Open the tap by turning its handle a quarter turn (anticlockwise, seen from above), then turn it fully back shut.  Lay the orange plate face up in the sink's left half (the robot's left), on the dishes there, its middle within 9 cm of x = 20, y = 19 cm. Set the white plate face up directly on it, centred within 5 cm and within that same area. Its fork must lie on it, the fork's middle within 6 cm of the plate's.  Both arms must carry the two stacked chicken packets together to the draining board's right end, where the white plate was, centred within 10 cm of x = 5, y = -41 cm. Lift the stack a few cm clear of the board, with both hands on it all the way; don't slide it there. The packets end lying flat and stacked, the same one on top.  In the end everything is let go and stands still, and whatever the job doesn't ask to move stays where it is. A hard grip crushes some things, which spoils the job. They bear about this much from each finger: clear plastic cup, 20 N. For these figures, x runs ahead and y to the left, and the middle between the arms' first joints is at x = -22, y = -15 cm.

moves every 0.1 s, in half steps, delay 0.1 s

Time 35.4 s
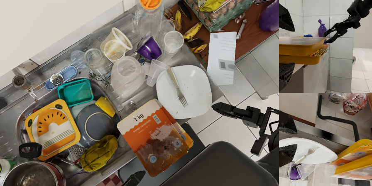C579 R568737281422553534452415521025e643640209 L501727223571521567486598485070e417639155

R492506504
R495506503
R495506503
R495508503
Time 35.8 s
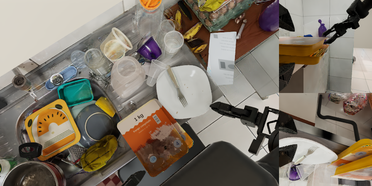C579 R567737281422553534452415521025e643641209 L501727223571521567486598485070e417639155

R495504503
R496504502500500500485
R495504503499500502485
R495506503500500500489
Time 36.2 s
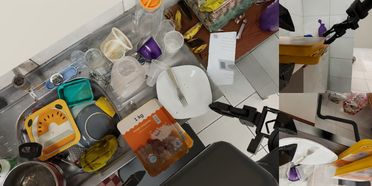C579 R566738282422553534452415521018e643642210 L501727223571521567486598485070e417639155

R495506503
R493506502
R492504504
R495504503
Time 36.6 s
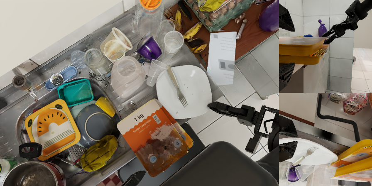C579 R565739282422553533452415521011e643643210 L501727223571521567486598485070e417639155

R498502503500502500489
R500502500500502500489
R500502500499500502494
Re505498507
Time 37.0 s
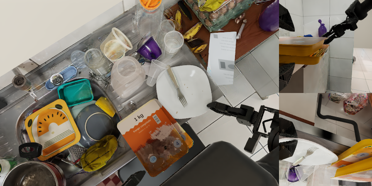C579 R564739283422553534452415521005e642644210 L501727223571521567486598485070e417639155

hold
hold
hold
hold
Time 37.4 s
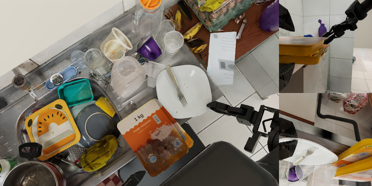C579 R564739283422552534452415521005e643644211 L501727223571521567486598485070e417639155

hold
hold
R512498497
R524496496502500501496
R532494495
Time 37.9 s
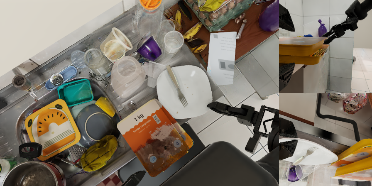C579 R565739282421552533453415521005e643643211 L501727223571521567486598485070e417639155

R532494495502502501496
R531494496
R531494496502500501496
R522496497
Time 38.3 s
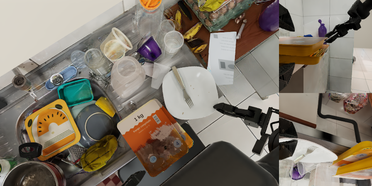C579 R571738281421551534454414521004e644640211 L501727223571521567486598485070e417639155

R512476507502492501497
R509454515500482503497
R507438526503474502497
R501428534503472505497
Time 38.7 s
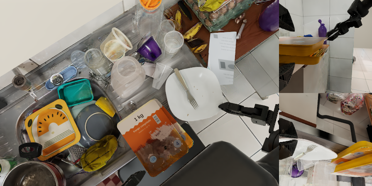C579 R575733282418551528453414518004e647636216 L501727223571521567486598485070e417639155

R496430540503470505497
R494434543503468505497
R494438549503468505497
R493440551503468505497
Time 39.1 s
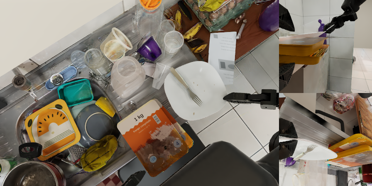C579 R575721288413548510452412508004e653630231 L501727223571521567486598485070e417639155

R493440551503468505497
R491438549502466507497
R491446544503472505497
R492454539503476505497
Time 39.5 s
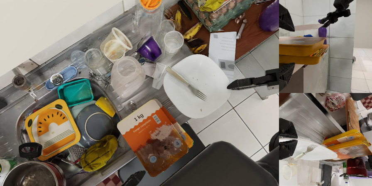C579 R575711296412546491454411497004e654627249 L501727223571521567486598485070e417639155

R493470522502486504497
R492484514
R493492505
R493492505
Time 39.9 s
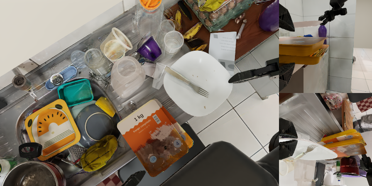C579 R575707300413546484455411492004e653626257 L501727223571521567486598485070e417639155

R493490502
R493492502
R496494502
hold
hold
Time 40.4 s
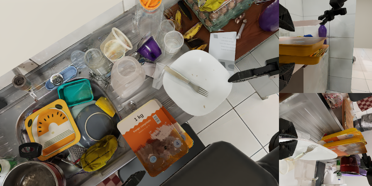C579 R574706300412545484456411492004e653625258 L501727223571521567486598485070e417639155

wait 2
R485498496503496500497e499496507
R447498481507482498497e494482533
R397500449508466496497e484470569
R355498403506452499497e470466599
R335492354502448504497e455476612
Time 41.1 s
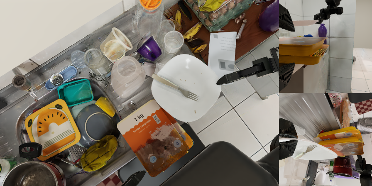C579 R560705295415547474457412481004e650623266 L501727223571521567486598485070e417639155

R337482312493450509497e445492612
R360470294484458510497e442510599
R399464315483468509497e446520577
R444470371485480506497e464520545
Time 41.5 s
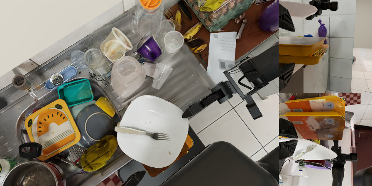C579 R529700263423540450470408473004e641621285 L501727223571521567486598485070e417639155

R482488439492490501497e484512520
R498502483
R501504498
R501504498
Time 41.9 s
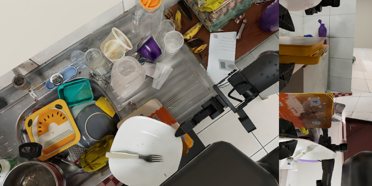C579 R524697252426536443474407476004e637623290 L501727223571521567486598485070e417639155

R501504498
R501504498
hold
R493504502e496504505
R472508513502504501497e482510519
R439514528502508504497e464522535
R412522537503512502497e443534552
R386530540503514502497e423544562
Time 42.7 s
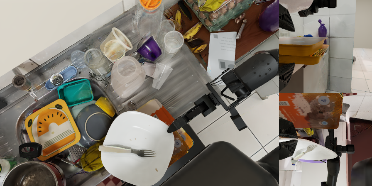C579 R516700256423536447473407476004e632626295 L501727223571521567486598485070e417639155

R366534540502518501497e403552564
R352540536501520498497e386558560
R344544527501520496497e372562552
R344548514501520493497e364562540
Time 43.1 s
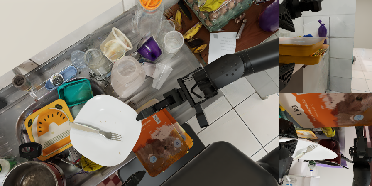C579 R489708267416538460468408479004e613636306 L501727223571521567486598485070e417639155

R345546502499522492497e360560525
R359544488497520490497e362556510
R373540476499518489497e372550498
R393534471499516489497e385542488
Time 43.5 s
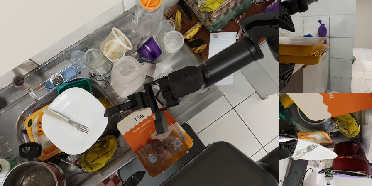C579 R460719269414545475457411486004e588646311 L501727223571521567486598485070e417639155

R414526467497514490497e404532483
R437518470498510493497e427522483
R461506479498504496497e456514488
R482498491e482506494
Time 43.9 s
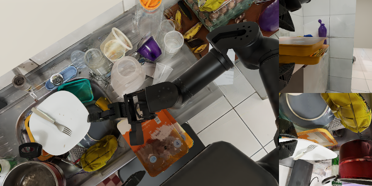C579 R445725265416551483449414492004e571652308 L501727223571521567486598485070e417639155

R493496499
R496496502
R497496500
R497494500
R496494502
R497496500
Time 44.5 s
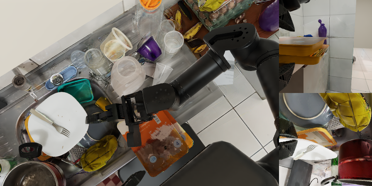C579 R444725264416552483449414492004e569653308 L501727223571521567486598485070e417639155

hold
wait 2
R490504497503500500497
R479510494507500498497
R475514490507500498497
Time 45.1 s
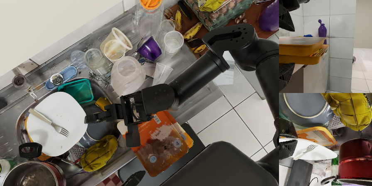C579 R443725264416552484449414491004e567653307 L501727223571521567486598485070e417639155

R476516486505500497497
R476518489505500497497
R476518489505500497497
R477518490507500495497
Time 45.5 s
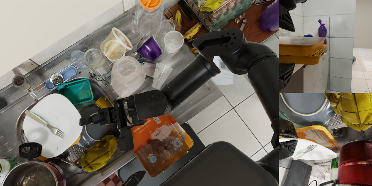C579 R437728262417554486447416488004e561655305 L501727223571521567486598485070e417639155

R480516489505498497497
R480514489505498497497
R482514494
R485512493504500498497
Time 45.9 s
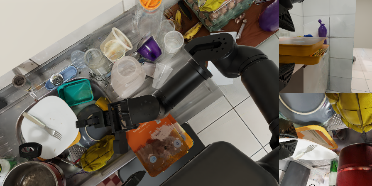C579 R433731261418556488445418485004e556656303 L501727223571521567486598485070e417639155

R488512496
R489514494504500498497
R491512495
R492510494504500498497e494514488
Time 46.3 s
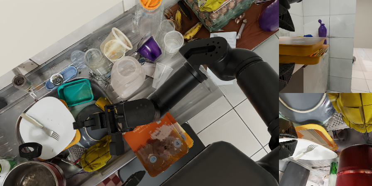C579 R431732260419557489445418483004e552657301 L501727223571521567486598485070e417639155

R492510497e497516488
R492510497
R492508497501500498497
R492506497
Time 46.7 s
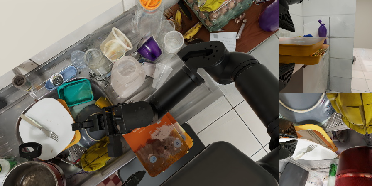C579 R429734259419558490444419481004e551659299 L501727223571521567486598485070e417639155

R492506497
R496506499502500497497
R496506499
R494504498e503514490
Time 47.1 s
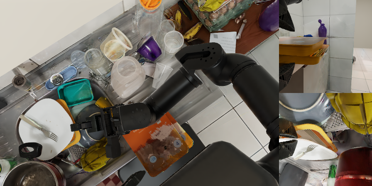C579 R428735258420559490443420481004e550659298 L501727223571521567486598485070e417639155

R497506500e507518491
R502510501
R503514505
R502512507
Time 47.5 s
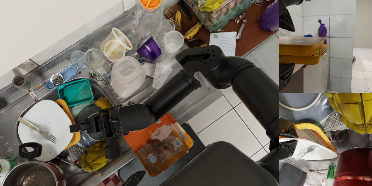C579 R427736258420560491443420480004e550661296 L501727223571521567486598485070e417639155

R500510503
R500508500
R501506498
R501504498e507508495
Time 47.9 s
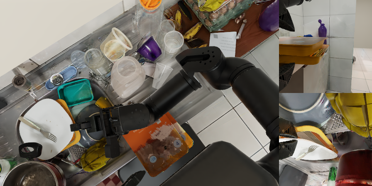C579 R427737259420560491443420480004e550662296 L501727223571521567486598485070e417639155

Re505508497
R503502502
R502502504
hold
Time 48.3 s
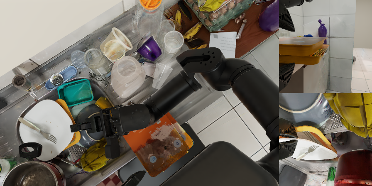C579 R427738258420559491443420480004e551663295 L501727223571521567486598485070e417639155

hold
hold
R500500500502500501514
R500500500502500501511
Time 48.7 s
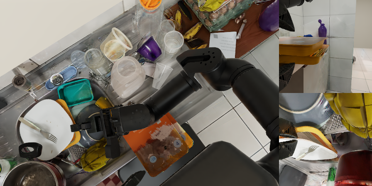C579 R427738258420559491443420480004e551663295 L501727223571521567486598485070e417639155

R503502500500500500509
R503502500
hold
hold
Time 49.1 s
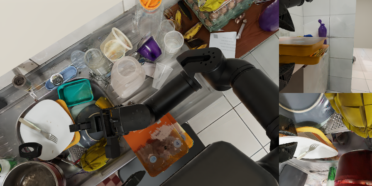C579 R427737258420559491443420480013e551663295 L501727223571521567486598485070e417639155

hold
R510494500500500500512
R519488502500500500512
R536466506500500500510
R551446510
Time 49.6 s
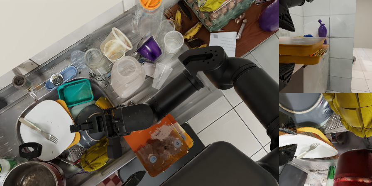C579 R430735258420559491444420480023e554662297 L501727223571521567486598485070e417639155

R554424512499502502500
R549412516498504503500
R560416524490508510500
R576428533484512518500
